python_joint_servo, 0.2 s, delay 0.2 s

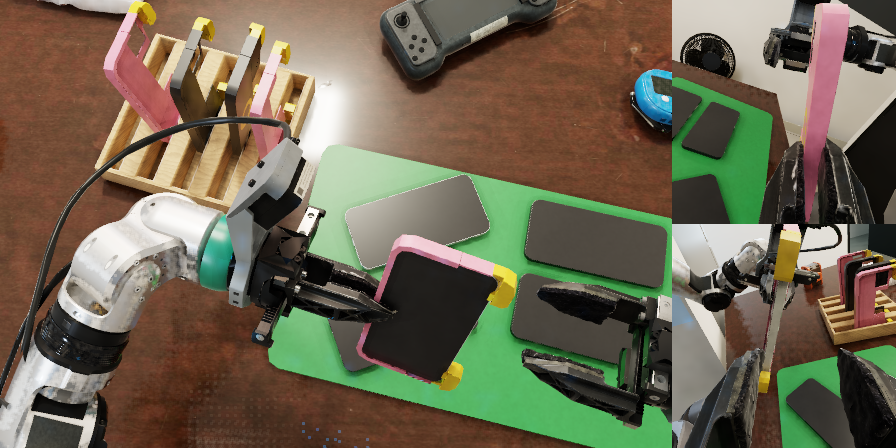R joints -23 -71 21 -6 76 3 67, 236 -107 219, 11 99 -3, 95 -11 -28, 45. L joints -35 39 -4 -11 -52 52 -69, 228 16 209, -11 -99 1, -91 11 40, 10. Camera 120 25 705, 31 7 -95, 22 -98 0
right.servo_j([-0.396, -1.248, 0.373, -0.099, 1.325, 0.051, 1.174])
right.gripper.move(0.045)
left.servo_j([-0.609, 0.688, -0.074, -0.192, -0.904, 0.908, -1.206])
left.gripper.move(0.010)

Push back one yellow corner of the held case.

right.servo_j([-0.425, -1.272, 0.384, -0.095, 1.413, 0.168, 1.201])
right.gripper.move(0.046)
left.servo_j([-0.608, 0.697, -0.050, -0.184, -0.893, 0.909, -1.198])
left.gripper.move(0.000)
